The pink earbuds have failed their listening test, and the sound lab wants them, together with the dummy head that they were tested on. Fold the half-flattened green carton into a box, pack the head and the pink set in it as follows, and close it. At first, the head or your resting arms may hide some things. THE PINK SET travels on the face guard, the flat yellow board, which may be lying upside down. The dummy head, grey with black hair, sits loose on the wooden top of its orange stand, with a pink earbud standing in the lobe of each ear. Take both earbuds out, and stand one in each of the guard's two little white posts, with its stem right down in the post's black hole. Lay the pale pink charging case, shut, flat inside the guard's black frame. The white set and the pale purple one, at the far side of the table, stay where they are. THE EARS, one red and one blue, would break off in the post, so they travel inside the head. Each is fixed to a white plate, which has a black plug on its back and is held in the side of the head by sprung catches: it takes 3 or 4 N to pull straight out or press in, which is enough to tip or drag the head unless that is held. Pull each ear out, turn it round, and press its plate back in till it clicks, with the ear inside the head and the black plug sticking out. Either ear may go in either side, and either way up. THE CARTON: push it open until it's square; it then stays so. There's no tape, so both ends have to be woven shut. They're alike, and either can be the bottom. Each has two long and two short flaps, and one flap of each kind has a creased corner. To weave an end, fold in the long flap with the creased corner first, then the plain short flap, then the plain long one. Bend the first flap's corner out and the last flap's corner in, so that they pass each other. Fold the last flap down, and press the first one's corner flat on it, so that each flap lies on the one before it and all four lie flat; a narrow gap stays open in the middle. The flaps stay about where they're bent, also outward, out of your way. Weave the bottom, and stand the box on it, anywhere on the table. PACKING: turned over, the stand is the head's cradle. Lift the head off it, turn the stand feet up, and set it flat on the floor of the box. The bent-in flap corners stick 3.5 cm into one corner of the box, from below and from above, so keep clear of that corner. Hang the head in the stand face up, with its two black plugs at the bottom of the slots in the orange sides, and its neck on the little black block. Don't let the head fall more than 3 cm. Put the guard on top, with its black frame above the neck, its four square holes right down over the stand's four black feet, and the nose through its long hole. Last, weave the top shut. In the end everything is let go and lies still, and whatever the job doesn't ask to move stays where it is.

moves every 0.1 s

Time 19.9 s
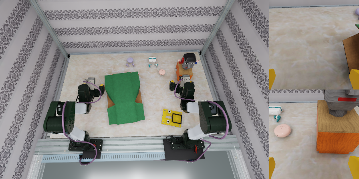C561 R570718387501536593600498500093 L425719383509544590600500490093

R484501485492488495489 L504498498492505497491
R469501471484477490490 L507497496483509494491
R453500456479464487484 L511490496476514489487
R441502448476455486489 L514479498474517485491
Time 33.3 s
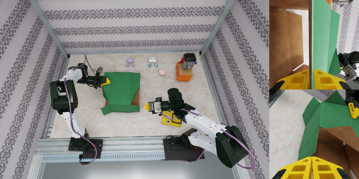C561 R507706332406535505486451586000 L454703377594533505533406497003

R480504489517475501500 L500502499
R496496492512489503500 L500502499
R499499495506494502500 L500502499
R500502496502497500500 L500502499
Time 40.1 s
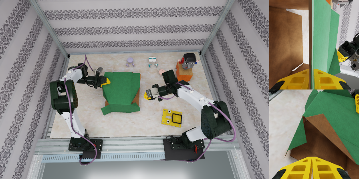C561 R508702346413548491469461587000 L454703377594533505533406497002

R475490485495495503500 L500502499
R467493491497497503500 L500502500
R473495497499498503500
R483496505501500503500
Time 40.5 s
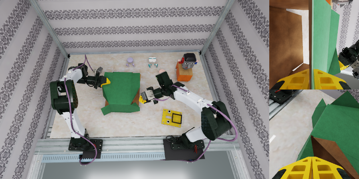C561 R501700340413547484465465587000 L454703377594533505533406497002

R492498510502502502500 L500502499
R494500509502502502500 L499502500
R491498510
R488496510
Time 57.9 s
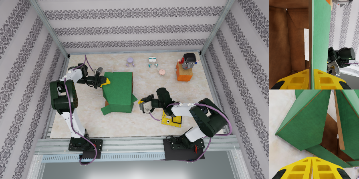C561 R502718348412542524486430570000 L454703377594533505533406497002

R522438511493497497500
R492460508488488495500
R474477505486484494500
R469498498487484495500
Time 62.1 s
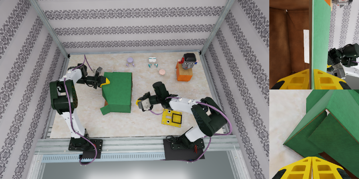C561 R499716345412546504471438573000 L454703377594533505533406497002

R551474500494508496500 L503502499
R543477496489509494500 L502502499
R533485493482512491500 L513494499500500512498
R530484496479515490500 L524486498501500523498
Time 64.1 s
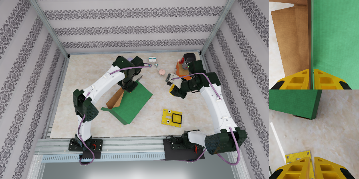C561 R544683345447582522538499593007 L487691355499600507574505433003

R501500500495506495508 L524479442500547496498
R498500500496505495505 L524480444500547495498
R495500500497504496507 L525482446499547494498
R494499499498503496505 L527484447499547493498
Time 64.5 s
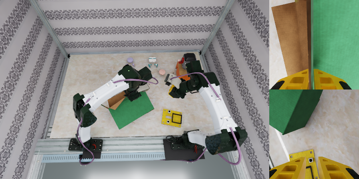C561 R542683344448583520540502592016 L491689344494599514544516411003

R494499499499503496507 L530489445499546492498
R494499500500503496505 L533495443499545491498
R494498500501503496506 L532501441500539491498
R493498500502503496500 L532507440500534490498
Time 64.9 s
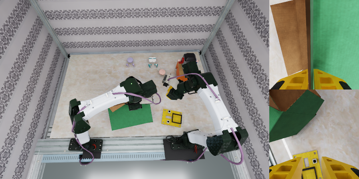C561 R539683342449584519539504592024 L495689332495596527513527405003

R493499501502504497507 L528514439499526490498
R493499502502504497505 L526520438497520490498
R496501504502504497500 L525526436494515490498
R499502506502503497500 L525533434491512491498
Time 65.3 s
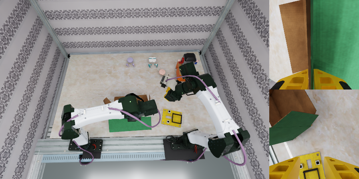C561 R537682340449584519540504592030 L495688323499588548501548412003

R501502507502503497500 L525539432486510491498
R501502507502503497500 L524546430482510492498
R501502507502503497500 L523551430477509494498
R502502507502503496500 L522557429474509496498
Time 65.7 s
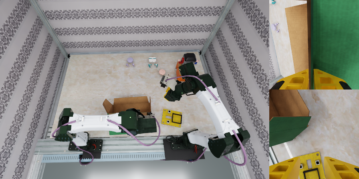C561 R537682341450584520541503591030 L496688317503577564501564423003

R501501506502502497500 L521554435469508496498
R501501505 L521553441465508497498
R501501504 L521553444462508497498
R500501502 L521553445461508498498
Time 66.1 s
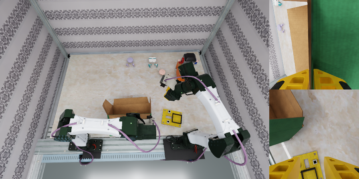C561 R537683342452585522543501590030 L496689316504573568501568427003

L521553444461508498498
L521553444460508498498
L521553444460508498498
L521553444460508498498
L520553444460508498498
L521553444460508498498
L520553444460508498498
L520553443460508498498
L520553443460508498498
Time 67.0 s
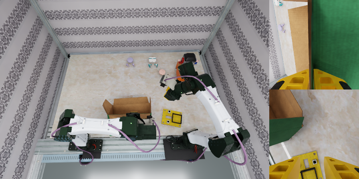C561 R537683342452585522543501590030 L496689316504572569501569428003

L500500500500500500498
hold
L502500500
L502503497493502500498
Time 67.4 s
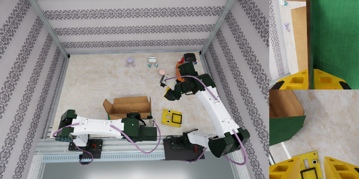C561 R537683342452585522543501590030 L496689317502568573501573432003

L502503496492502500498
L502503495491502499498
L502503494491502499498
L502503493491503499498
L502503493491503499498
L503498497488503499498
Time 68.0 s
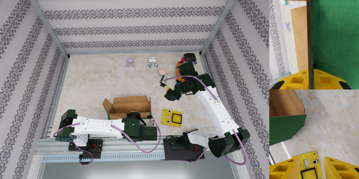C561 R537683342452585522543501590030 L496689317502568573501573432003

L504493500485503500498
L509493509482505500498
L515494514482507499498
L515495506485508498498
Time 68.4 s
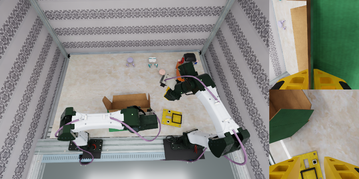C561 R537683342452585522543501590030 L495688324498575566500566425003

L520497505487509496498
L523497504488510495498
L525498506487509494498
L524499502489508494498
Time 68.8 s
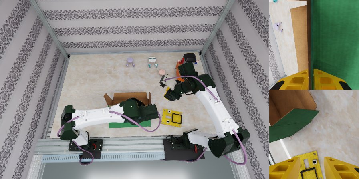C561 R537683342452585522543501590030 L496687328498579562497562421003

L525500501490508493498
L525501500490507493498
L525502501490506492498
L526502500490506492498
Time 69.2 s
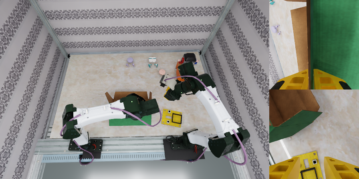C561 R537683342452585522543501590030 L498687331499582557494557418003

L524502498492506492498
L523505496492506492498
L521508494492505492498
L520509494491505492498
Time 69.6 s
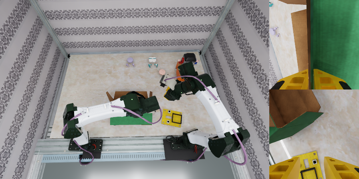C561 R537683342452585522543501590030 L499688333500583556494555417003

L519508493492505493498
L518508492492505493498
L518507491493505494498
L518507490493505494498
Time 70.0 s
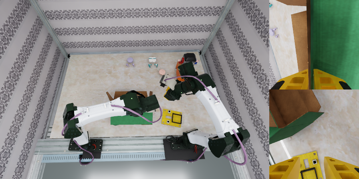C561 R537683342452585522543501590030 L499688333501584555495555416003

L518507490493505494498
L518507490493505494498
L517507490493505494498
L518507490493505494498
L518507490493505494498
L516507490493504494498
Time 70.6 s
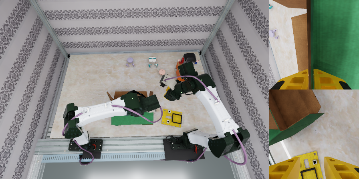C561 R537683342452585522543501590030 L500688334502584555495555416003

L513506490493504495498
L511505490494504496498
L509505490494504497498
L508505490494504497498
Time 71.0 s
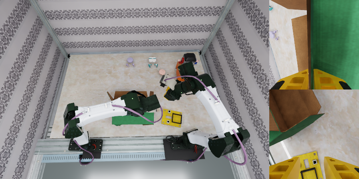C561 R537683342452585522543501590030 L501688334503584555494555417003

L508505490494503497498
L508505490494503497498
L508505490494503497498
L508505490494503497498
L508505490494503497498
L508505490494503497498
L508505490494503497498
L508505490494503497498
L506505490494503497498
L503505490494503497498
L501506490494503497498
L499506490494503497498
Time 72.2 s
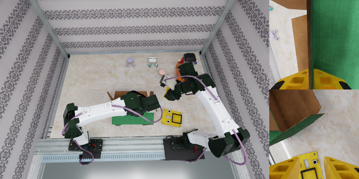C561 R537683342452585522543501590030 L501688334503584555494555417003

L498506490493503497498
L498506490493503497498
L499501490493503497498
L501495490494503497498
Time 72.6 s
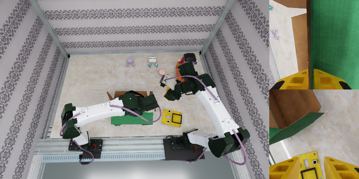C561 R537683342452585522543501590030 L499688334504584555495555416003

L505491487500503497498
L508486484505503496498
L509488483510502496498
L510489483514501495498
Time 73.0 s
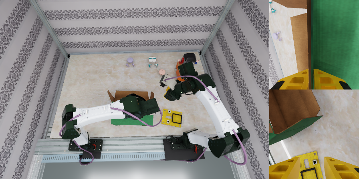C561 R537683342452585522543501590030 L501688331504580559491559420003

L509492487515499493498
L508493490514498492498
L506495495512497492498
L508496496512497491498
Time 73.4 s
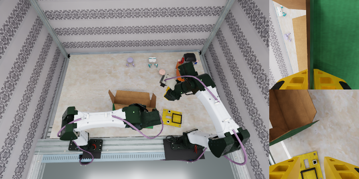C561 R537683342452585522543501590030 L503687326506572569487569429003

L508497498512496491498
L509498499512496490498
L508498502509495490498
L507498505506494490498
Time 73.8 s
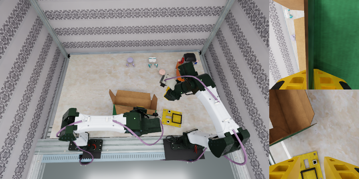C561 R537683342452585522543501590030 L503687324507566575485575436003

L506498507504494490498
L506497506503494490498
L507497506502494490498
L507497505502495490498
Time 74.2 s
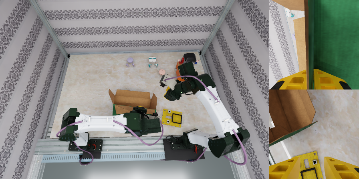C561 R537683342452585522543501590030 L503687324507564576485576437003

L507497505502495490498
L507497504501495490498
L507497503501496490498
L507496503500496490498
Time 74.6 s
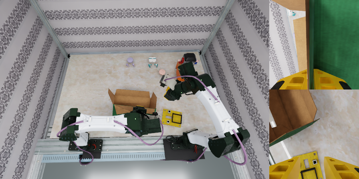C561 R537683342452585522543501590030 L503688325506563578487577438003

L507496502500497491498
L507496501499497491498
L507496501499497491498
L507496501499497491498
L510491503500497489498
L513487506500497487498
L518489509500496483498
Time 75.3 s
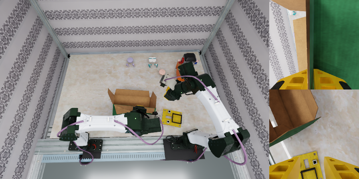C561 R537683342452585522543501590030 L503688326505563578488578438003

L522490510501497481498
L524490508501498480498
L522488504500499482498
L519490501499499484498
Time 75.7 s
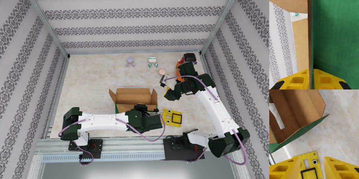C561 R537683342452585522543501590030 L506689329507561579496579439003

L516491498499500486498
L512491496499501488498
L511493495498501489498
L510496494497501489498
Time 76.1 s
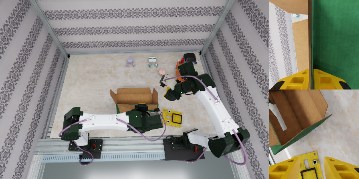C561 R537683342452585522543501590030 L507690330508560580498580440003

L510497493496501489498
L509497493496501490498
L509497493495501490498
L509497493495501490498
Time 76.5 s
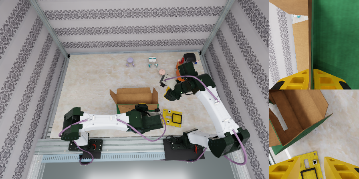C561 R537683342452585522543501590030 L507690330509559580499581441002

L508497493495501490498
L508497493495501490498
L508497493495501490498
L508496492495501491498
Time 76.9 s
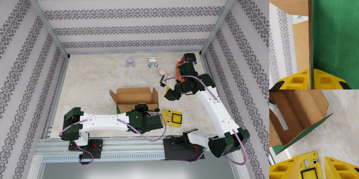C561 R537683342452585522543501590030 L507690330509559581499581441002

L508497492495501491498
L508496492495501491498
L508496492494501491498
L508497492494501491498
L508496492495501491498
L508496493495501491498
L507496493495501491498
L507496494495500491498
L506496495496500491498
L506496496496500492498
L506496497497500492498
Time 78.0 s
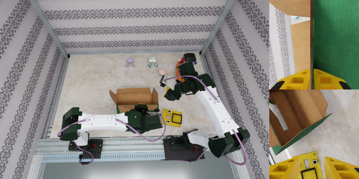C561 R537683342452585522543501590030 L507690329511561579500579439002

L506496499498499493498
L506497500499499494498
L506498500500499495498
L506498500500499496498
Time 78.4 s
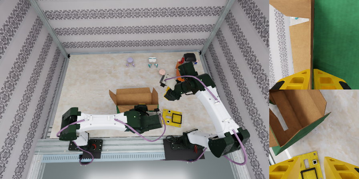C561 R537683342452585522543501590030 L507690329512561578502579438003

L506498500500499496498
L506498500500499496498
L506498500500500496498
L506498500500500497498
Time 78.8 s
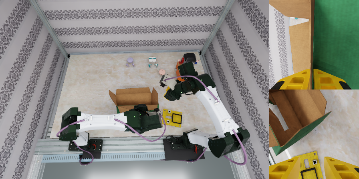C561 R537683342452585522543501590030 L507690329512561578502578438003

L506498500500500497498
L506498500500500497498
L506498500500500497498
L502499496495500497498
L498499491490500496498
L495500485485499496498
L490502482483499499498
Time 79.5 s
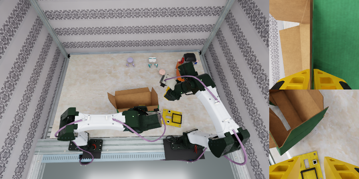C561 R537683342452585522543501590030 L508690326516568571509571430003

L487503480482500502498
L481503480484501506498
L479503481487503508498
L476501483490504511498
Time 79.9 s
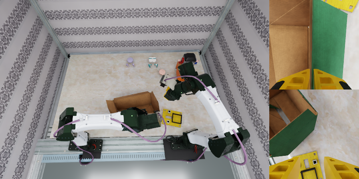C561 R537683342452585522543501590030 L509695318522582552517550415003

L474501485494505512498
L473502484496506514498
L472503484499507514498
L471506484501508515498
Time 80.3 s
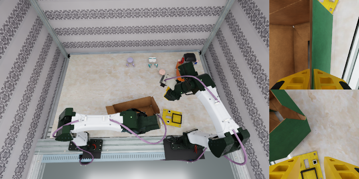C561 R537683342452585522543501590030 L510697310526588540519536409003

L470504492504508516498
L470504496507508516498
L471503499508508515498
L471504499509508515498
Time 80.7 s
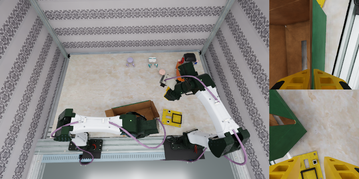C561 R537683342452585522543501590030 L509699305527590535518531407003

L473501504510508515498
L473502505510508515498
L473504504510508515498
L473505502510508515498
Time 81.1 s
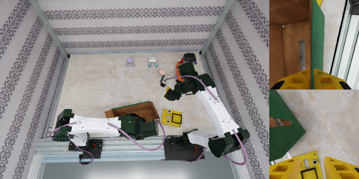C561 R537683342452585522543501590030 L509699303528590534517530406003

L473506504510508515498
L473507505509508516498
L472508505509508516498
L473508506509507516498
